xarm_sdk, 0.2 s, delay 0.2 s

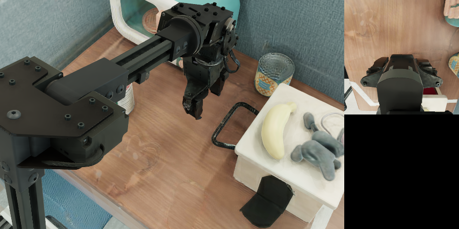R 345 32 95, -4 -1 -100, 100 4 -4, 49. Camera 23 -168 597, 44 36 -82, 63 -77 0
arm.set_servo_cartesian([345.1, 31.8, 95.1, -177.8, 0.5, 92.5])
arm.set_gripper_position(834)

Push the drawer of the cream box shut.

arm.set_servo_cartesian([346.6, 46.9, 99.5, -178.3, -0.2, 94.1])
arm.set_gripper_position(850)
